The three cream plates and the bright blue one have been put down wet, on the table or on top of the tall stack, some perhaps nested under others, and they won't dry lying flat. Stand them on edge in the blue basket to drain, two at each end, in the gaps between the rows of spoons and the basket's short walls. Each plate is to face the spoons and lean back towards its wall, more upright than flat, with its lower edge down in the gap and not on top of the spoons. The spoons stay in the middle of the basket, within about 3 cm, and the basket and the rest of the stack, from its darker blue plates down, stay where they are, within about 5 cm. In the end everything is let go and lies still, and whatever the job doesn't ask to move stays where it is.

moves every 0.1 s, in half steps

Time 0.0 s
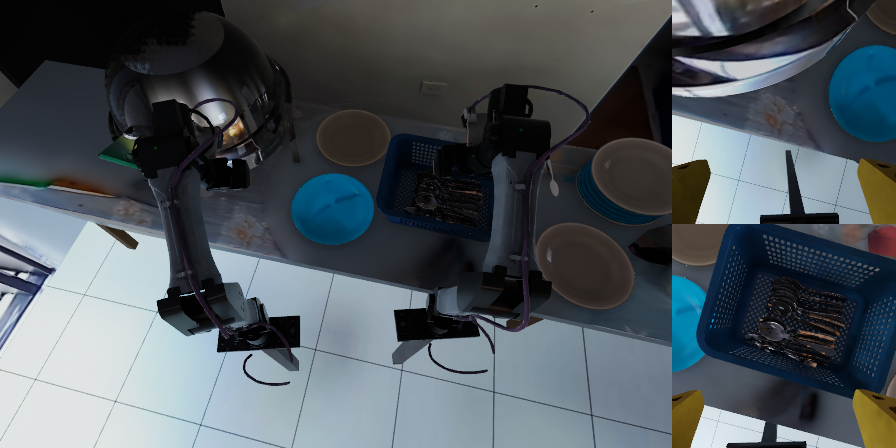C562 R568659372498589545600500504093 L432659364500590544600498505093

R524510501508512506495
R548522502516524513495
R568528503525534517493
R568516507535538520495
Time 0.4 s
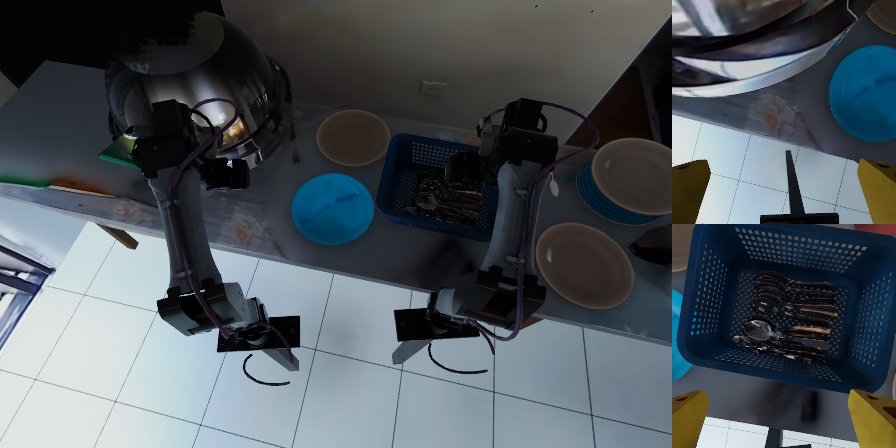C562 R577666370500588547599505489086 L432659364500590544600498505093

R563504516541536521493
R563502521542536519495
R564504523542536519492
R564506523542536519495
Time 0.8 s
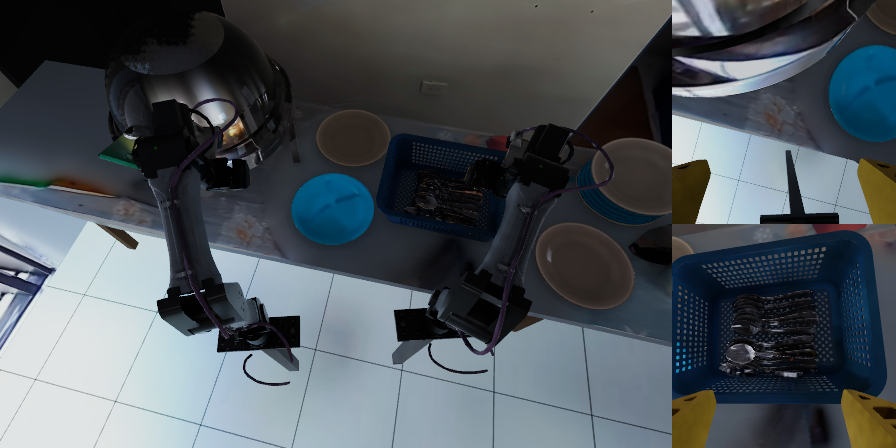C562 R588672370504581558594517469077 L432659364500590544600498505093

R567504523544536520493
R569500523545536518495
R569498523546536516492
R569496523544536515495
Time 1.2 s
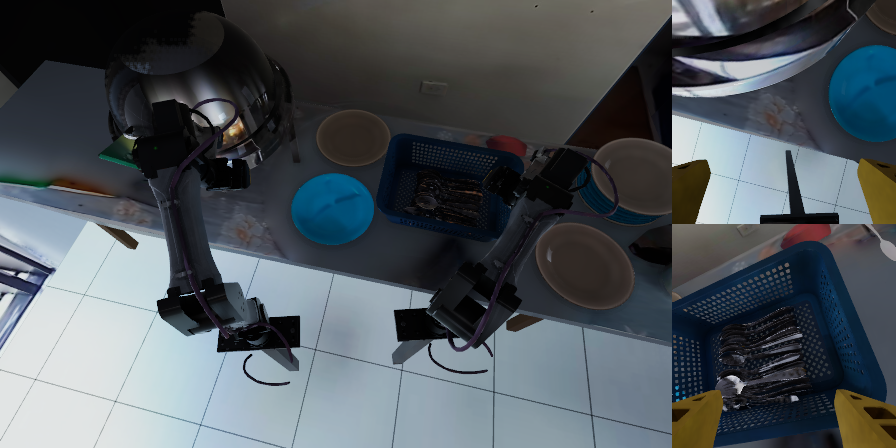C562 R600678370510574567582532452068 L432659364500590544600498505093

R571494523544536515492
R574492522545538514495
R577494521545538514492
R577498521544538515495
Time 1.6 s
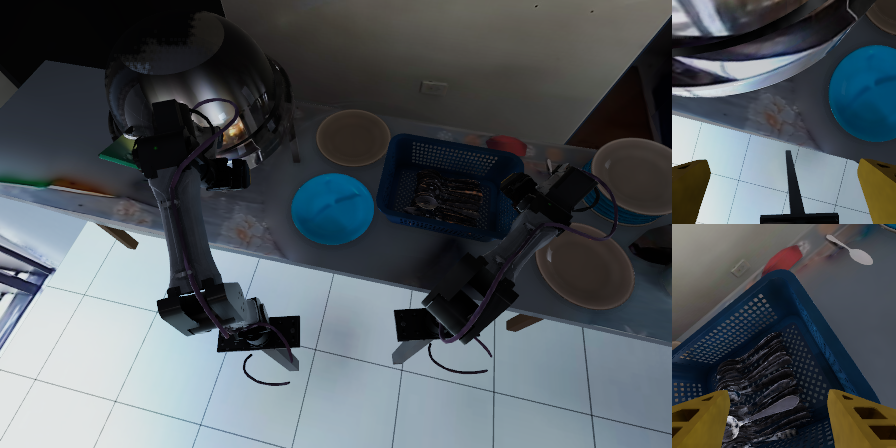C562 R611683370520564574567546442058 L432659364500590544600498505093

R580498520542538514493
R581502521541538516495
R582504519539540515492
R583502517540540514494
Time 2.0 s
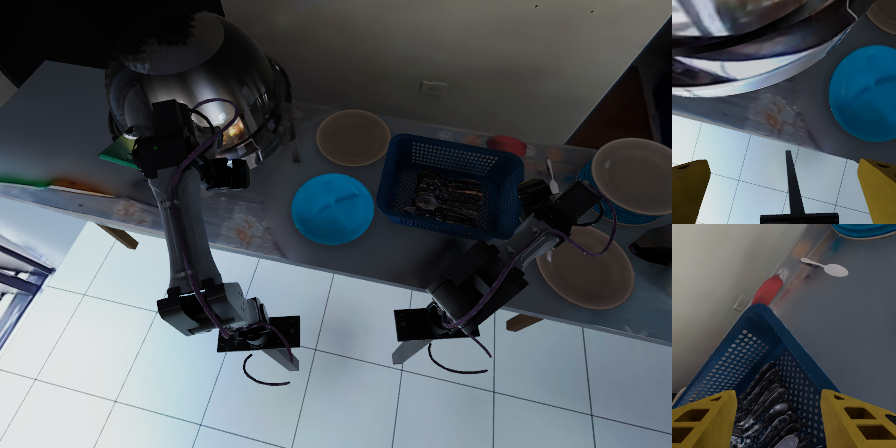C562 R622688372530556577548561437049 L432659364500590544600498505093

R584500515540542514493
R589500511541544512495
R592500508539546511494
R593500506539546511500
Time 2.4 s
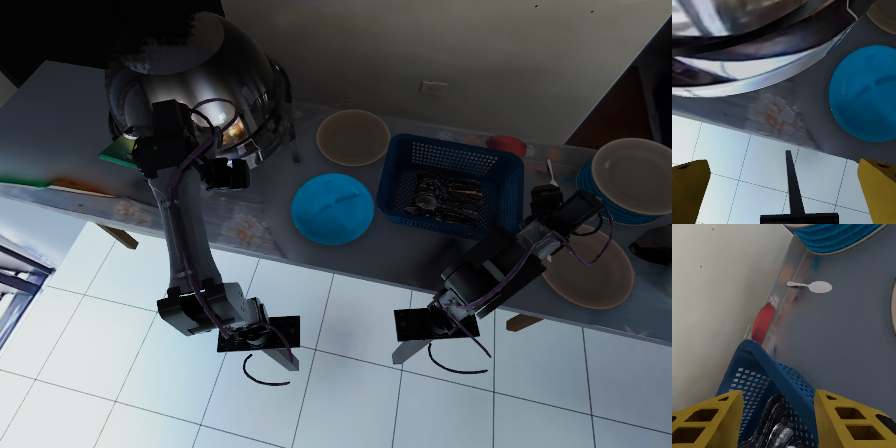C562 R633694373540549578528574439041 L432659364500590544600498505093

R594498505538548510500
R593498502538548510500
R592500499538548510500
R591500497537550512500
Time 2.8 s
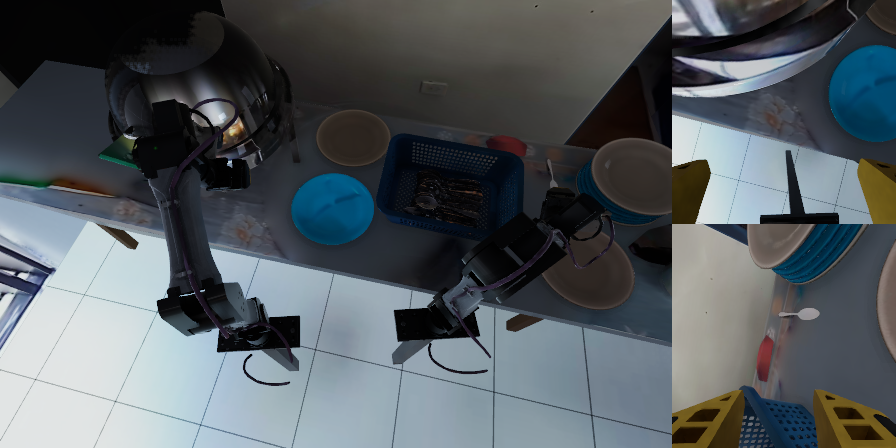C562 R644699374552543574507584446040 L432659364500590544600498505093

R589500496537550512500
R589496496538550510500
R596490497537550507500
R599484498538552505500
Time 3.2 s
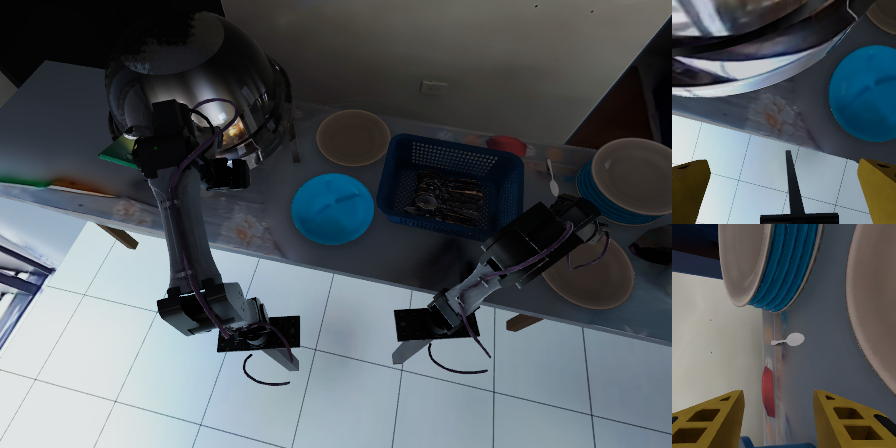C562 R654706373562543565486589456040 L432659364500590544600498505093

R602478502538550505500
R596480501536548505500
R573476501527536500500
R563480500523528498500
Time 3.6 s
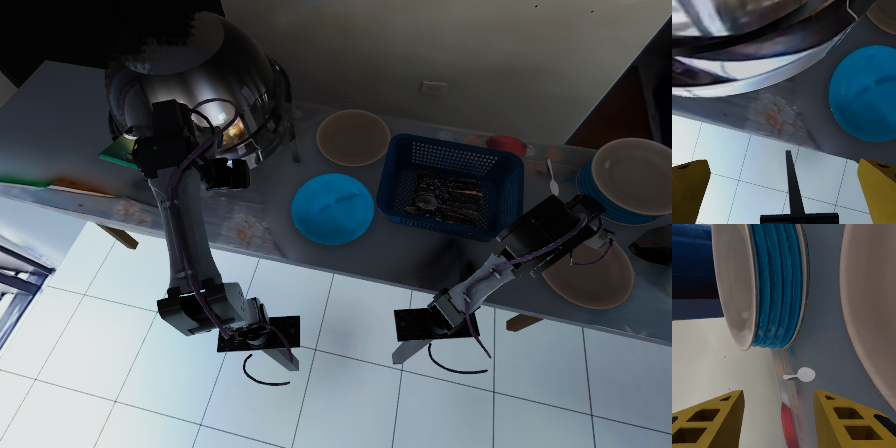C562 R664709374572540557472591470040 L432659364500590544600498505093

R556480504520522496500
R556484508516520495500
R546484505514516494500
R541482507510512494500
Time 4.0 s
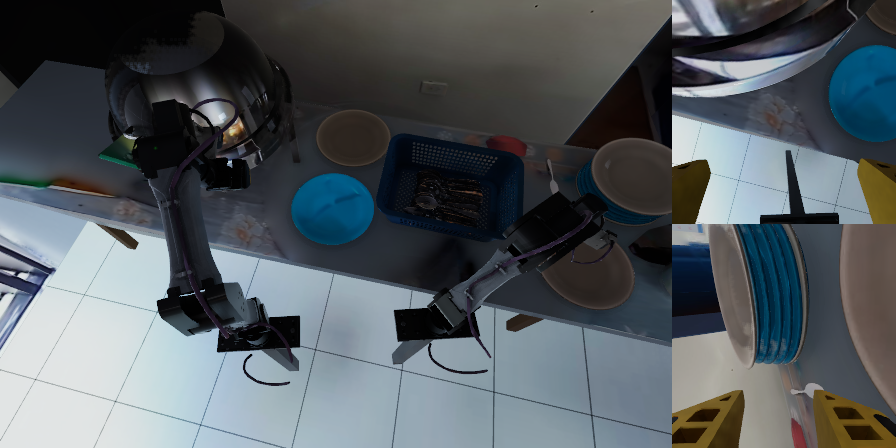C562 R669710375575539554468592476040 L432659364500590544600498505093

R538480508509510491500
R538480510509508491500
R536486509506508492500
R534488508505508494500
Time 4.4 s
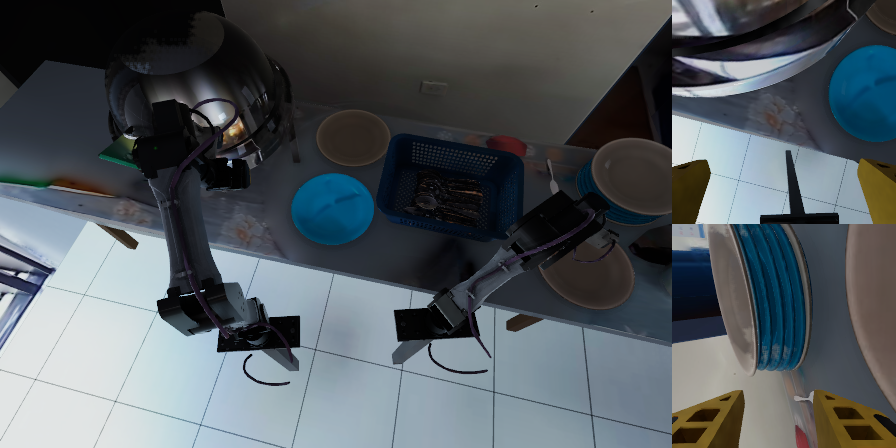C562 R672711376576539553468592478040 L432659364500590544600498505093

R535486511506506492500
R529484508506506492500
R524484505505506494500
R521482504505506494500
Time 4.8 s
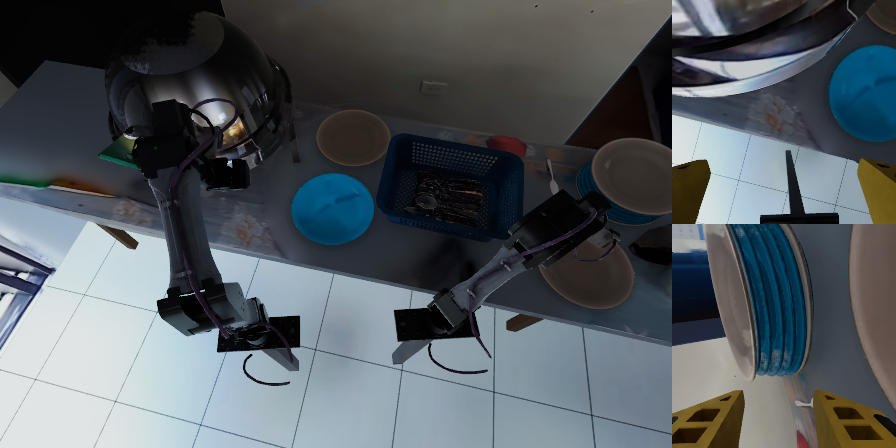C562 R674712377576538552468592479040 L432659364500590544600498505093

R521478504506506492500
R519480503504504493500
R519482503504504493500
R514484503504504493500
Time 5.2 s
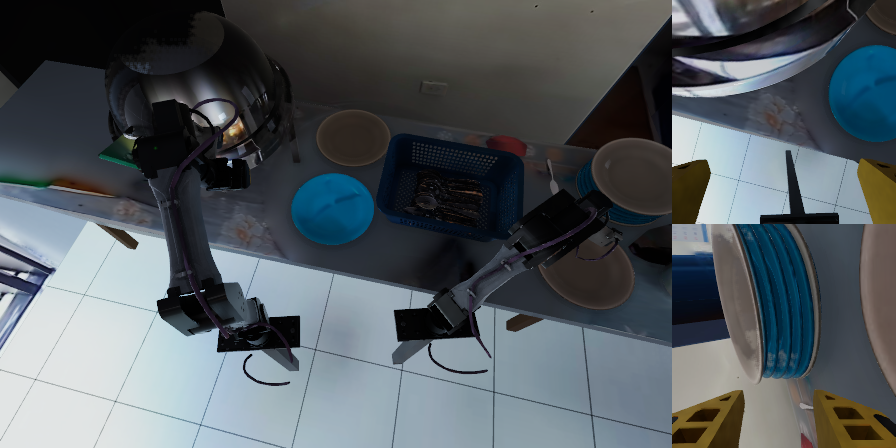C562 R675710377577537552469593480040 L432659364500590544600498505093

R511490501503502495500
R505496498
R503496499
R503496499
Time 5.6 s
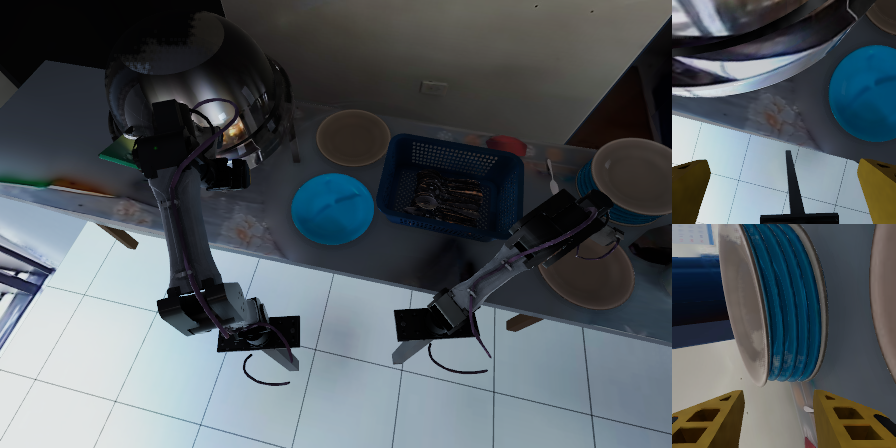C562 R676709377578535552470594481040 L432659364500590544600498505093

hold
hold
hold
hold
hold
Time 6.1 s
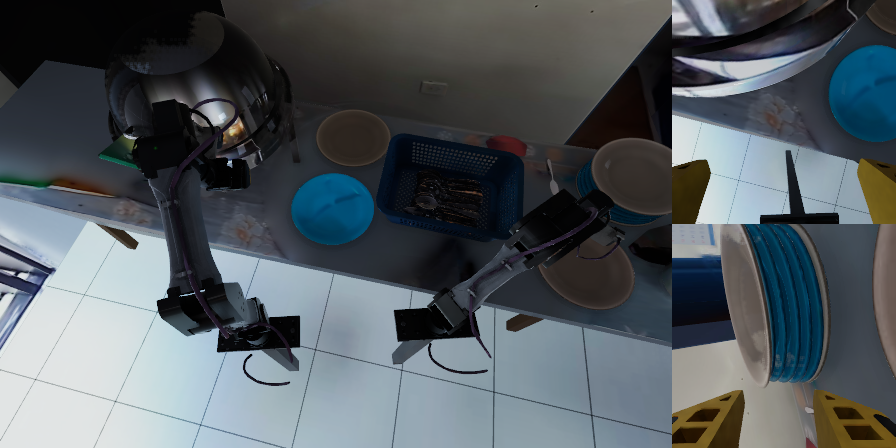C562 R676709377578535552471594482040 L432659364500590544600498505093

hold
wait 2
R510500507
R522500513501500498500
R531500518
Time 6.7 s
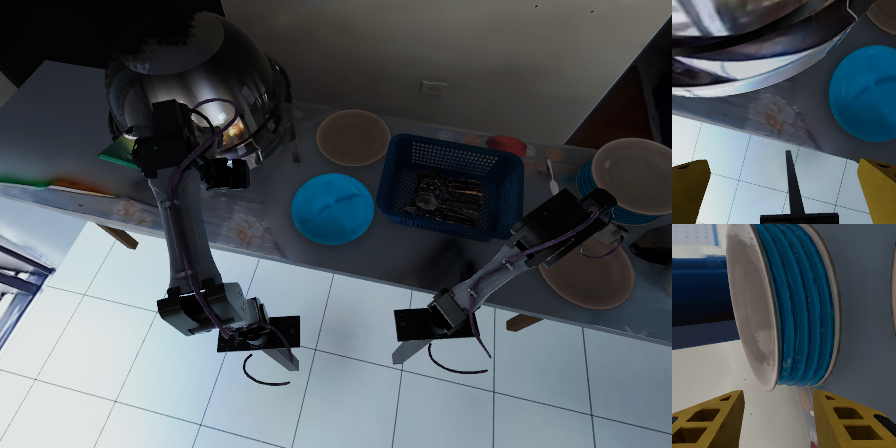C562 R679708379579533552472595483040 L432659364500590544600498505093

R531508518498500499500
R530510515498500499500
R529514514
R518516509
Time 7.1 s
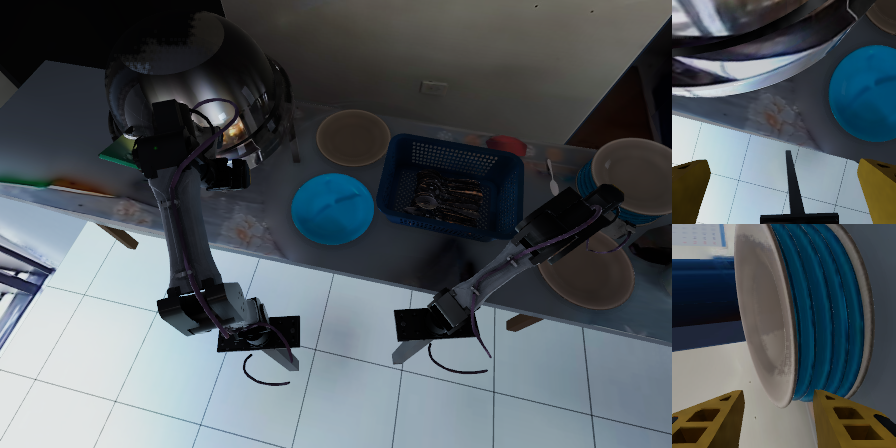C562 R685707382580529552475596485040 L432659364500590544600498505093

R514516507
R511518505494498504500
R513520506494498504500
R511524505494498504500
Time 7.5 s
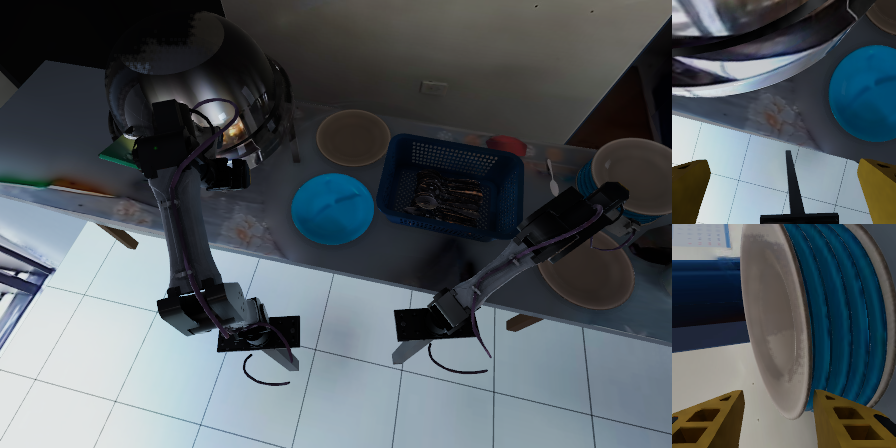C562 R688706383581528552477596486040 L432659364500590544600498505093

R510522507493498505500
R507520508493498505500
R505518507493498505500
R502520505493498505500
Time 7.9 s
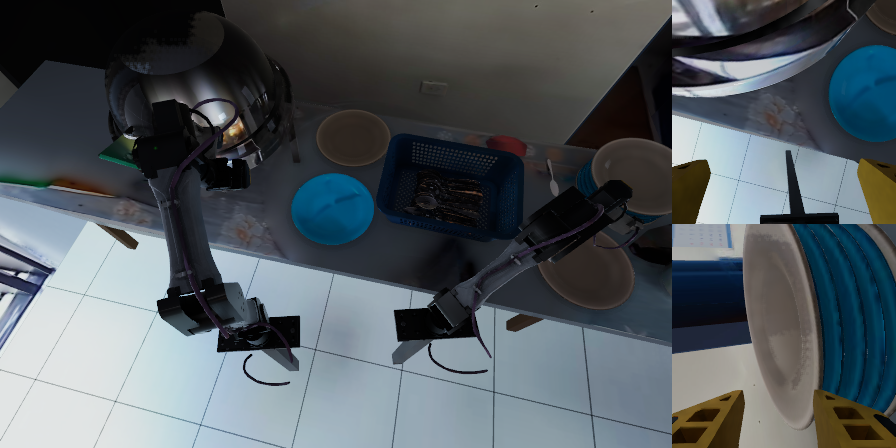C562 R690705384581527552477596486040 L432659364500590544600498505093

R498524504492498507500
R495526502492498507500
R493526501492498507500
R493524501493498505500
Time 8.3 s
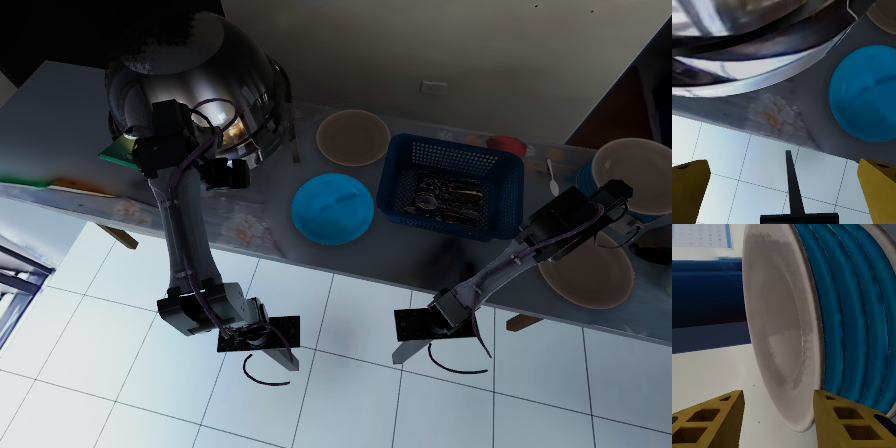C562 R690705384581527552477596485040 L432659364500590544600498505093

R494524499493498505500
R495522502493498505500
R495518502496498504500
R496510503
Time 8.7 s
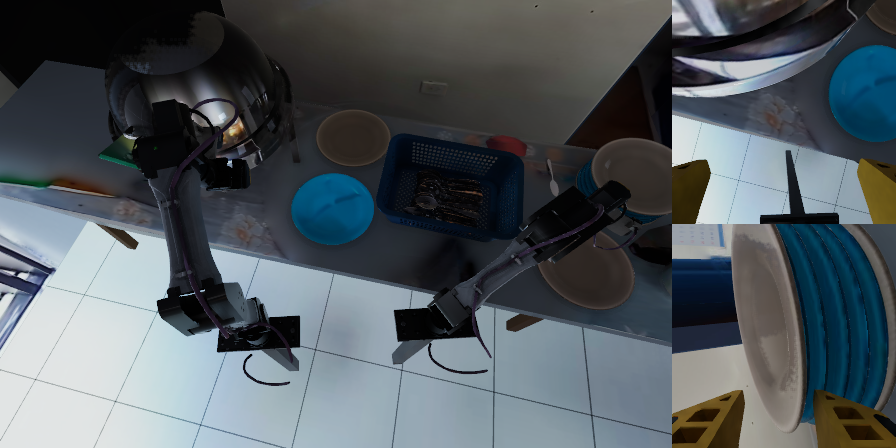C562 R690708384580531552475595483040 L432659364500590544600498505093

hold
hold
R499498502
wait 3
R504496506
R508496511
R512492511
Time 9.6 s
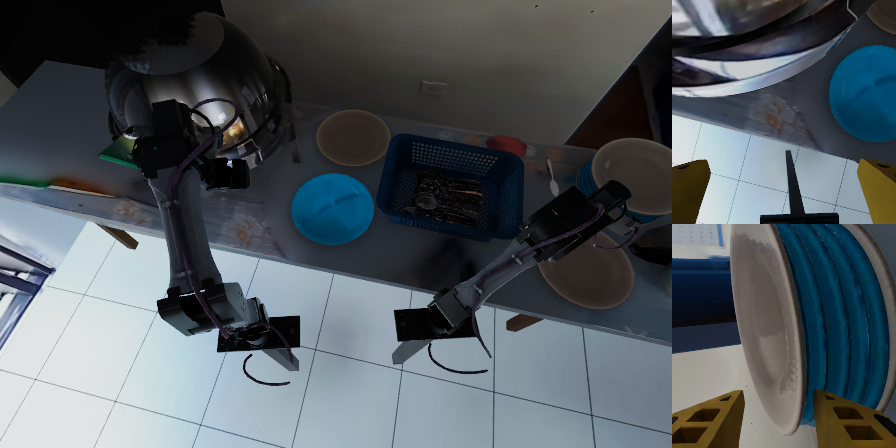C562 R691708384580531552475595483040 L432659364500590544600498505093

R513492509
R513490506
R510490507
R512482508501502498500
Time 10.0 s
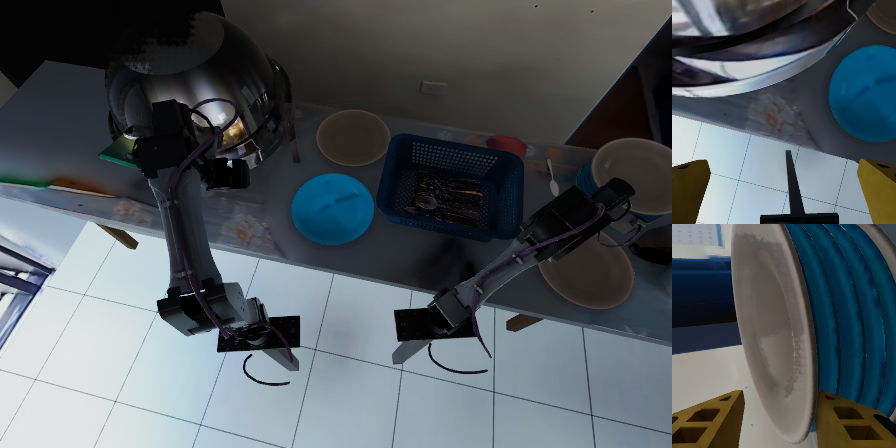C562 R692707385580532551474595482040 L432659364500590544600498505093

R513474509503502495500
R521468515508500488500
R527464518512500481500
R523466516511500483483
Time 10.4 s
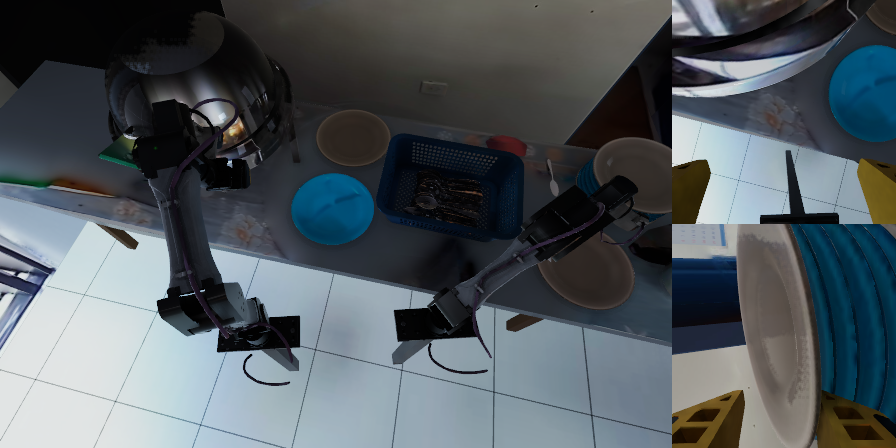C562 R694706387580529552476596483036 L432659364500590544600498505093

R516470513510500485483
R512468508508500488476
R512460508508500488484
R512456508508500488484
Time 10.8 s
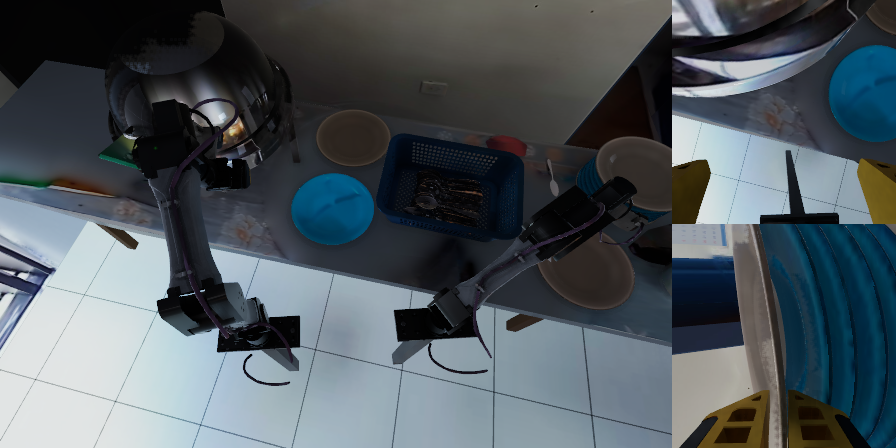C562 R695708387580529552476596483006 L432659364500590544600498505093

R510450507509500487493
R506442505508500488500
R505432503508500488500
R500410500508500488500
R495386497508502488497
R495388497508502488497
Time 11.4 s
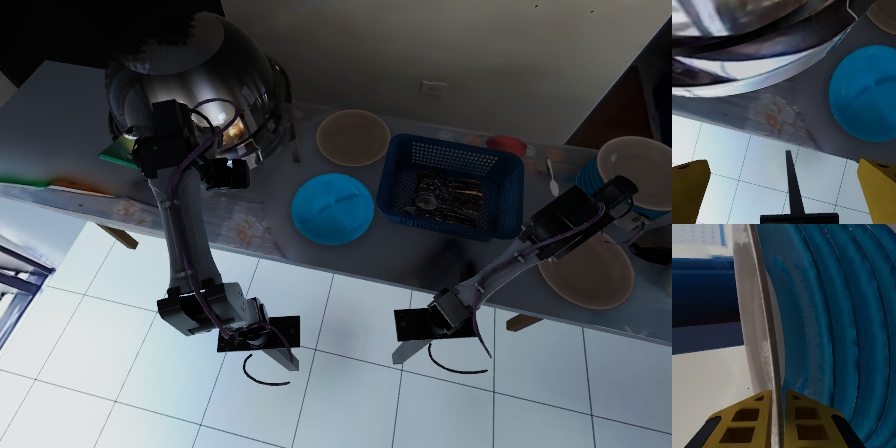C562 R695707387580531552475595482004 L432659364500590544600498505093

R496392498509500487497
R502398501511500483497
R503400504513500482497
R503400504513500482497
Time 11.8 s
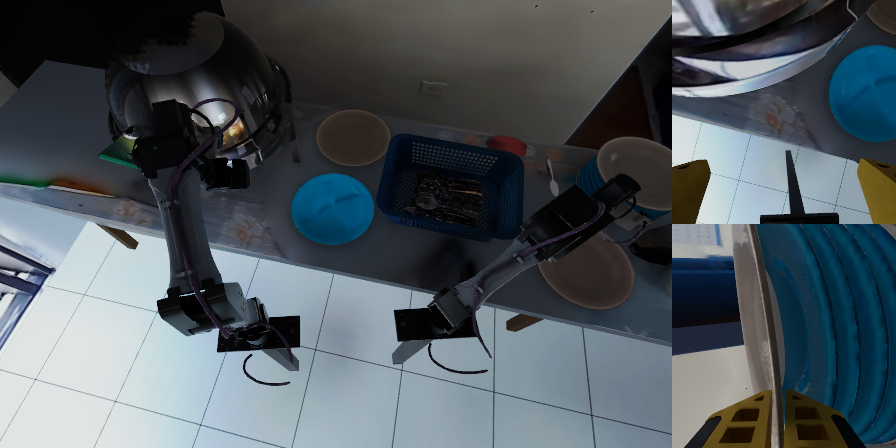C562 R694706387579533551473595481004 L432659364500590544600498505093

R504400502513500482497
R504402502513500482497
R504410504512500481497
R505428503511502483497
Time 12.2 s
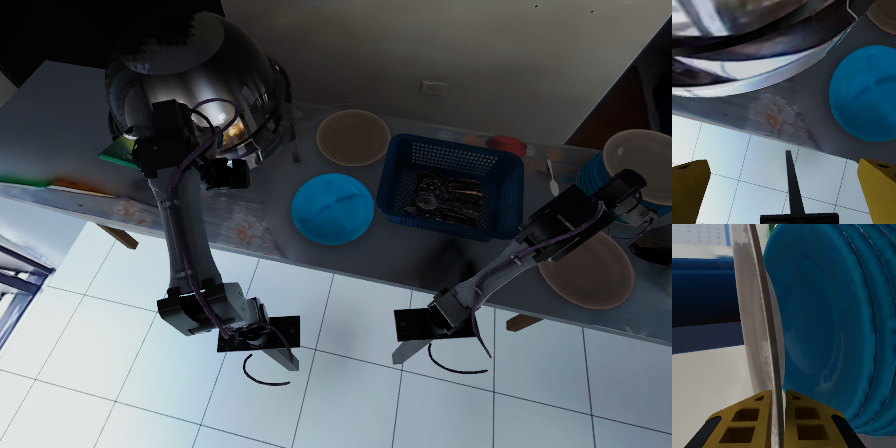C562 R694698387581528552477596484004 L432659364500590544600498505093

R506456505508502488497
R504484504505500494497
hold
R502506501
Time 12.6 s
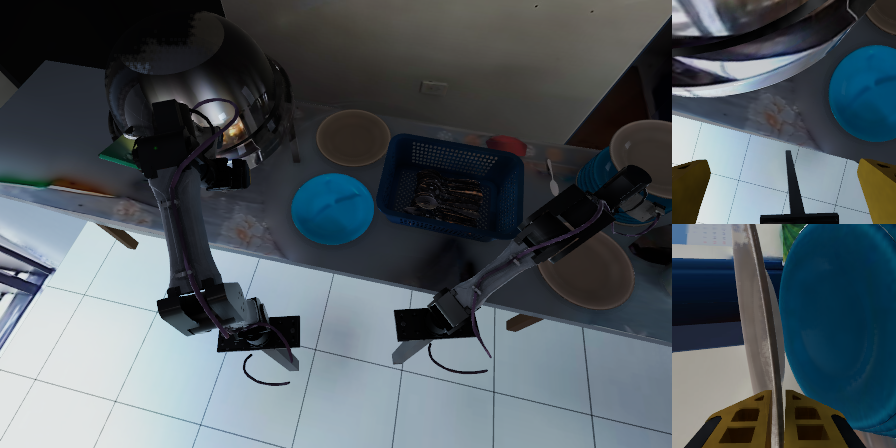C562 R695693387582523553481597486004 L432659364500590544600498505093

R502508501
R500510500
R500512500
R500512500
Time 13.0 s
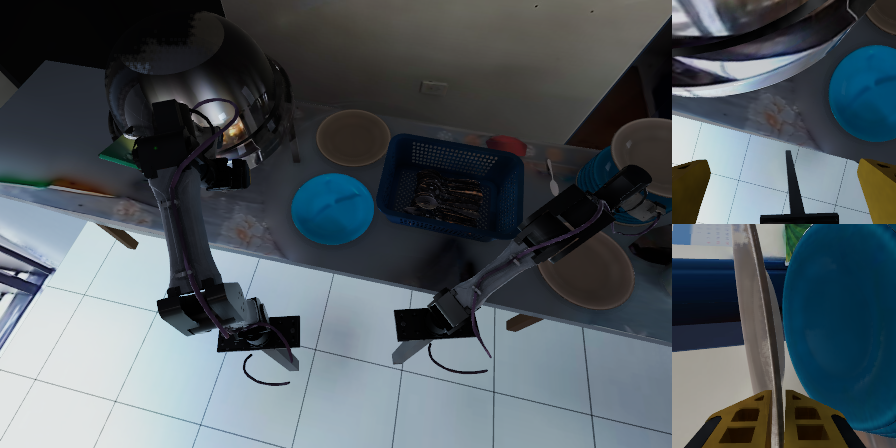C562 R695692387582522553482598487004 L432659364500590544600498505093

R500514500
R500514500
R500514500
R500514500
R500514500
R500514500
R500514500
R500512500
R480516477
R463520453496498503497
R448522434496498504497
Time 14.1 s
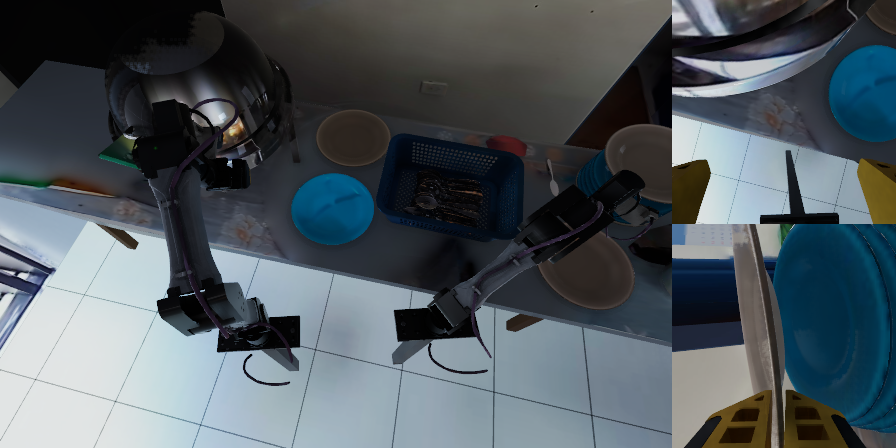C562 R691699385581526553478596485004 L432659364500590544600498505093

R443496422
R449454418502498492497
R452430422505496485497
R449432427507494481497
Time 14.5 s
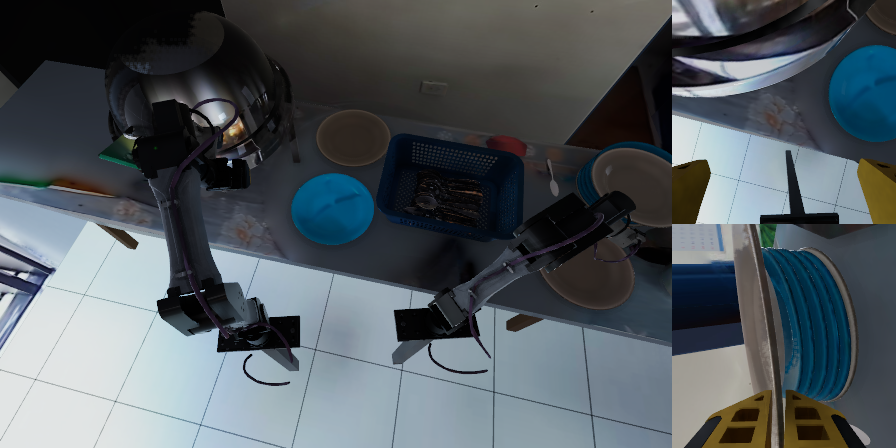C562 R683702372580531552473595484004 L432659364500590544600498505093

R446452430504492484497
R442470433502492487497
R440480432500492487497
R438482431501492485497
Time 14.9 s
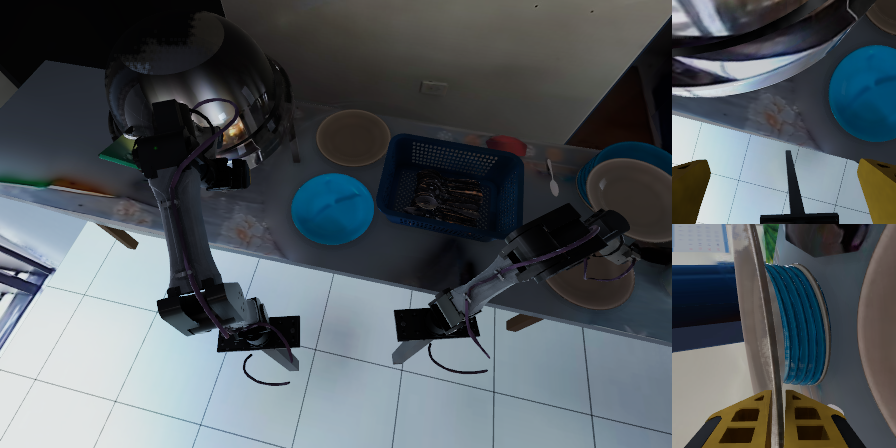C562 R674702360579530553475595485004 L432659364500590544600498505093

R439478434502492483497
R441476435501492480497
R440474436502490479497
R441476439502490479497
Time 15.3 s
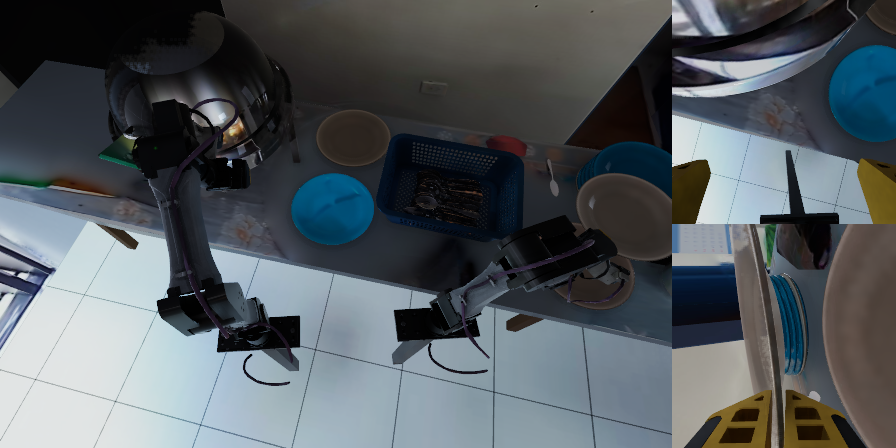C562 R666704349580526554478596485002 L432659364500590544600498505093

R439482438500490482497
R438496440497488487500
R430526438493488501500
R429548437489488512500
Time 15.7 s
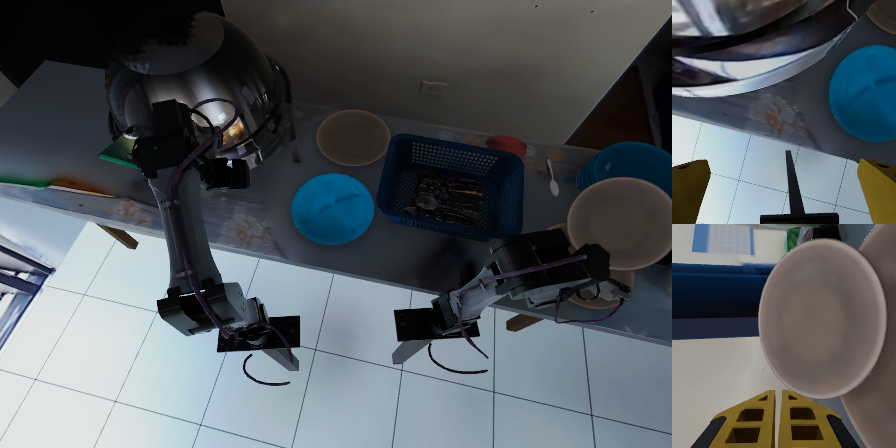C562 R660700338582517555488598487000 L432659364500590544600498505093

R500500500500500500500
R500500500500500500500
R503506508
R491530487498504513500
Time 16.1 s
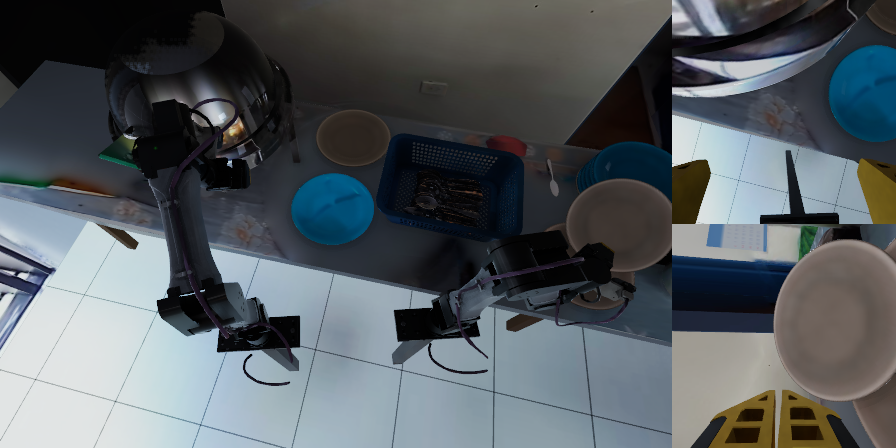C562 R660695338581510557496599488000 L432659364500590544600498505093

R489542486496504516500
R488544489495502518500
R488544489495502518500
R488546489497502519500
